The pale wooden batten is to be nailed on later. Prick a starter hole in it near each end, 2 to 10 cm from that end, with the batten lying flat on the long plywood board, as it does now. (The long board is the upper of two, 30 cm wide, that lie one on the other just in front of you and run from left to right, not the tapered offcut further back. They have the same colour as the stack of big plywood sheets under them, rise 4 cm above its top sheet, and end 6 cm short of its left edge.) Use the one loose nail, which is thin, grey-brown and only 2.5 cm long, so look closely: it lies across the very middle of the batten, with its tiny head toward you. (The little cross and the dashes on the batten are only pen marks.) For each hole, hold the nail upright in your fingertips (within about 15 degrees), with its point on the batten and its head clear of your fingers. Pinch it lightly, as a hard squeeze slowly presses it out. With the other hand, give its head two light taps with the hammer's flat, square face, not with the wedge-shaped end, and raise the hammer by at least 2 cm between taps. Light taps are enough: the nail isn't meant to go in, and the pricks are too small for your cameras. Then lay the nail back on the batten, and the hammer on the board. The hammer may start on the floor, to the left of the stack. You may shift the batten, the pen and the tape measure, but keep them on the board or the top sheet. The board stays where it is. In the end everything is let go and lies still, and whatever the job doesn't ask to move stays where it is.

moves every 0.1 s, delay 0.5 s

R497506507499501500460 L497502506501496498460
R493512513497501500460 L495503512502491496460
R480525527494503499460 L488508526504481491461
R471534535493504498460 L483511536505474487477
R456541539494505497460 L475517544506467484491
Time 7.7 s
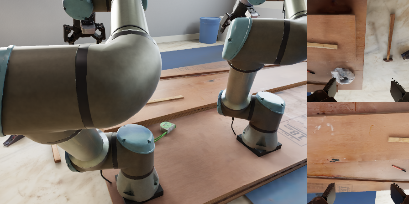C529 R597554538480587546408500460087 L432557461479588543409499458087

R450543535495505496466 L472519545506465484500
R442543528497505496479 L469524544507464484500
R439544522498506497494 L468526543507464483500
R436542514501505498500 L466529540508464483500
R435543508501505498500 L464531538507464483500
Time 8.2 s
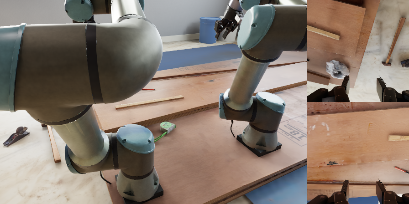C529 R589564548483590541407498464040 L427561471479588542423511437048

R435542500502505498500 L462535535508463484500
R435542495503505498500 L461538533507463484500
R436542487504504499500 L460541529508463484500
R436542483505504499500 L459543526507464484500
R439542476505504500500 L458547522508464485500
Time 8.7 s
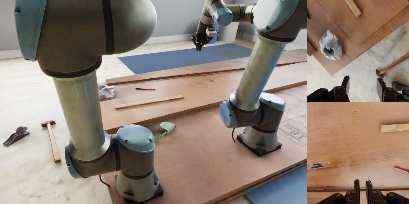C529 R562583558491592539404502472012 L413572490479589540475534409048

R440542473505504501500 L458550519507464485500
R444542468506504502500 L458554514508463485500
R445542465507504503500 L458556512508463484500
R449543460507504503500 L458559507508463485500
R452543458507503504500 L458561504508464485500
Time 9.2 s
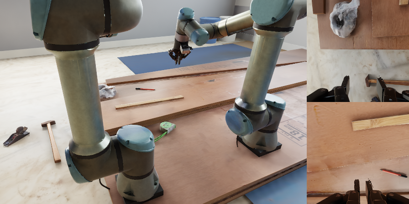C529 R530604553496589546402506480012 L393593505479590538543543421048

R462540462506502503500 L460563500508464485500
R470537467505502503500 L461565498508464485500
R483528479503502502500 L463567494508465486500
R490522486 L464567491508466486500
R497511495 L468567487507467487500
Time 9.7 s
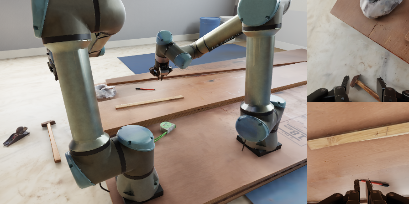C529 R507621538495584554401503486012 L376616509479591537585536460048

R498505497 L471568485507468487500
L478560486506475490500
L482552488505480492500
L490536493503488495500
L493526495501492497500
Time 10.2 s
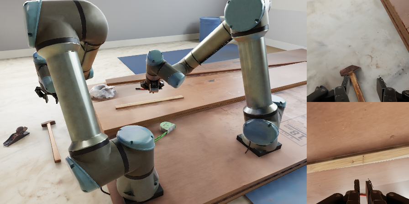C529 R497635527494581559401500489012 L359645507479591537597516517048

L497512498500497499500
L498506499
hold
hold
hold
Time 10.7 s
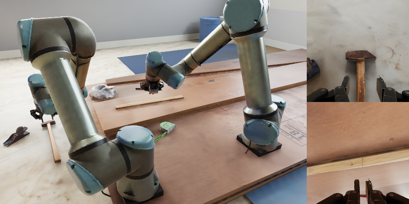C529 R497636527494581559401500489012 L350669502479591537587501549048

hold
R499506502 L500505500
R499512503 L500510500
R498521503500501500500 L500521500
R499527503 L500528500
R500525502 L500528501
R500518501 L500522501
R501508500 L500515500
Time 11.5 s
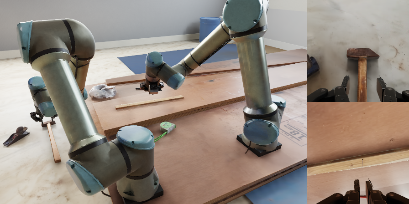C529 R497637527494581559401501489012 L350672501479591536586500551048

R501504500 L500511500
L500506500
L500502500
hold
hold
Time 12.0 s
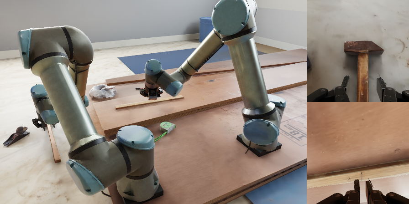C529 R496646528494581559401500490012 L350683502479591536586500551048

R501503501
R500506501500499500500
R500508500
R500507500
R500505500
R500504500
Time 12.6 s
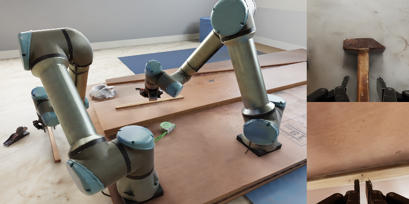C529 R496646528494581559401500490012 L350684502479591536586500551048

R500503500
R500502500
R501502499
R501502499
R501502499
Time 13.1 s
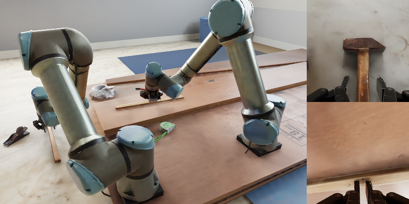C529 R496649528494581559401501489012 L350685502479591536586500551048

R501502499
R501502499
R501502499
R501502499500500500487 L500500500500500500460
R501502499500500500487 L500500500500500500460
R501502499500500500488 L500500500500500500460
L500500500500500500468
L500500500500500500475
L500500500500500500475
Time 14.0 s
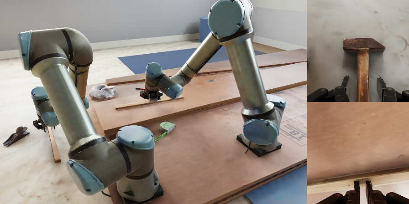C529 R496649528494580559401500489012 L350684502479591536586500551047

L500500500500500500475
hold
hold
hold
hold
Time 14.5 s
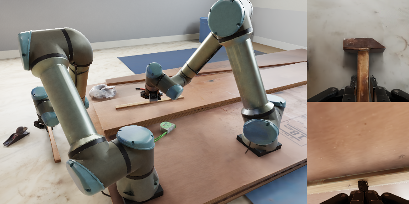C529 R496649528493580559401500489001 L350684502479591536586500551025

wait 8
R499493499499500500499 L500491500
R498484499498500501499 L501481500
R487473495489503506499 L505459502499502498490
R477469492480506511499 L509444504497505497490
R469477486471511515499 L521433507492511492490
R467489483468513516499 L530432509489515489490
R467498480467515516499 L544442508486519483490
R468498480467515516499 L551451507485522481490
R469499480466516514499 L561462503484524477490
R470497482466517513499 L565465500484525475490
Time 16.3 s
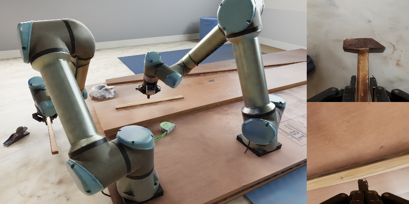C529 R490640524488591541401488497001 L353667502485593533589498546025

R470495485466518512499 L570468495484524472490
R471493488466518511499 L571469493485524470490
R472493494467518510499 L573469491486521468490
R474493497469517509499 L571467490488519467490
R477497503471516508499 L570463491488516466490
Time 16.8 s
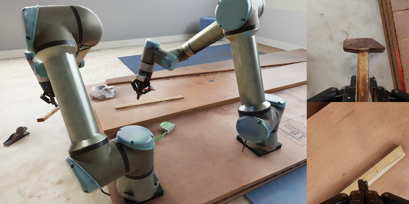C529 R475640515470595494409473532001 L377645504524597507596475516025

R478501505473514507499 L568461491488514465490
R483513508478511505499 L567459495488511464490
R487522507483509504499 L567459498489508463490
R493523506491505502499 L563473506489504463490
R496517503496503501499 L558488512488501464490
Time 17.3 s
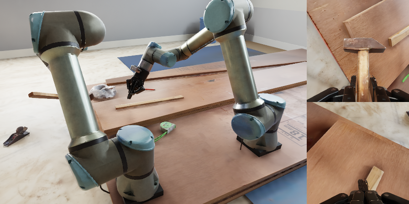C529 R463637511450577460427487567001 L410629499565571473573432496025

R500509501 L538515512491499476490
R500504500 L521530508495499487490
L506532503499499497490
L503524502
L501512501
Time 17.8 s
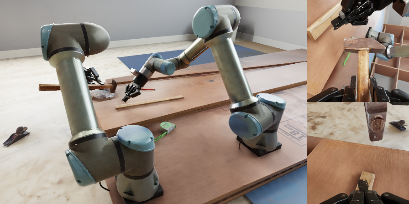C529 R458645514440563450436500577001 L440614499588519456524403506025

L500506500
hold
hold
hold
hold
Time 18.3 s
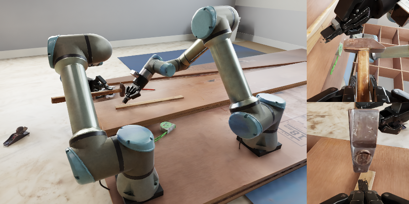C529 R458646514440563450437500577001 L445623501590507457513401509025

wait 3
R500502500 L499501501
R500505500 L498501501
R500506500 L497501502
R500505500 L496501501
R500504500 L497501501
R500504500
R500503500
R500503500
R501503500
